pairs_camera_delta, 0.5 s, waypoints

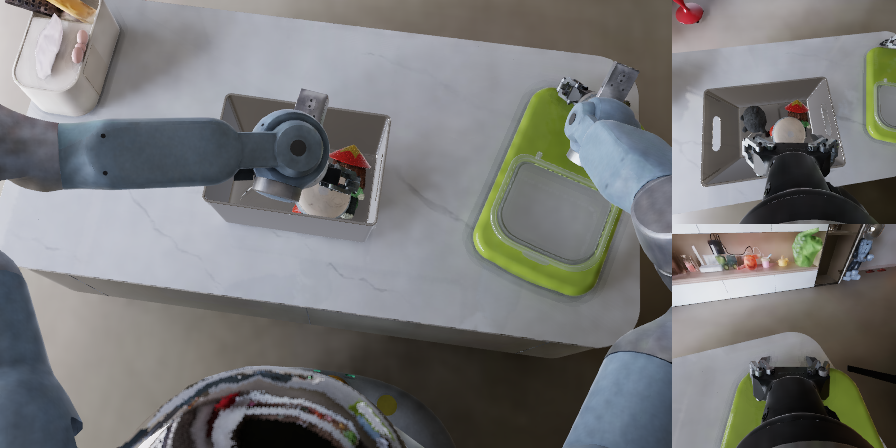R 491 -257 1190, 30 -38 87, 90 41 -13, 84. L -30 -76 1025, 9 4 100, 96 27 -9, 103. Camera 1078, 0 -30 -96

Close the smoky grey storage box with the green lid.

R: position x=-53 y=+57 z=-18 rotation rx=-7.6 ry=-4.7 rz=-5.6 grip=+1 | L: position x=-8 y=-20 z=-51 rotation rx=+0.4 ry=+0.3 rz=+0.3 grip=+1
